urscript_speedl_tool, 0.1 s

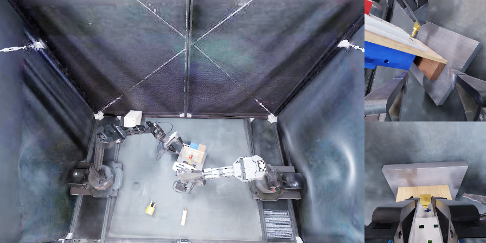R 49 1168 301, 15 86 48, -93 -5 37, 15. L 2 1180 389, 74 46 -49, -64 71 -29, 57. Camera 1251, 0 90 44, 100 -1 0

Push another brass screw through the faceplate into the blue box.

speedl(in_tool([-0.010, 0.002, 0.006, 0.00, 0.00, 0.00]), a=5) # right
rq_move(255) # right
speedl(in_tool([0.000, 0.000, 0.000, 0.00, 0.00, 0.00]), a=5) # left
rq_move(2) # left
